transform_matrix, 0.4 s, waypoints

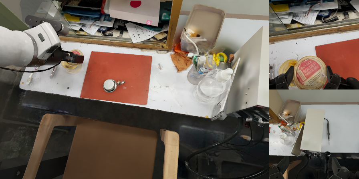R 343 -529 380, 47 0 -88, -2 -100 -2, 89. L 512 126 82, 43 -7 -90, -16 -99 0, 70. Camera 269 -209 594, 27 15 -95, 17 -98 -10
right matrix: 0.882 -0.021 0.471 0.343 -0.026 -1.000 0.004 -0.529 0.471 -0.016 -0.882 0.380; gripper: 0.089
left matrix: 0.891 -0.157 0.425 0.512 -0.141 -0.988 -0.068 0.126 0.431 0.001 -0.902 0.082; gripper: 0.070

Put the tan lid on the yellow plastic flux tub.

left matrix: 0.907 -0.065 0.417 0.490 -0.058 -0.998 -0.028 0.178 0.418 0.001 -0.909 0.077; gripper: 0.030
